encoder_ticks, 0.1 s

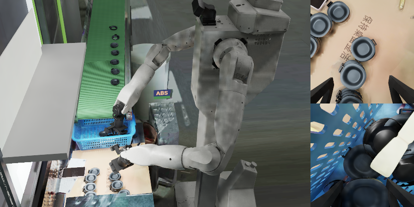R joints -53 -34 97 67 -68 -46 0, 574 -168 48, 11 9 -99, 67 -74 1, 58. L joints 23 48 -52 -88 22 35 29, 552 204 145, 29 -41 -87, -84 -54 -2, 73. Torso joints -106. Base. Head -6 61. Camera 438 1463 1418, -5 -82 -56, -100 6 0
1448,1658,3147,2812,1276,1525,2047,58,2310,2592,1454,1050,2300,2449,2377,73,-106,0,0,2048,1983,2737

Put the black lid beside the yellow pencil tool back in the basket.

1454,1664,3149,2799,1281,1529,2058,54,2310,2592,1454,1050,2300,2449,2377,74,-106,0,0,2048,1983,2738
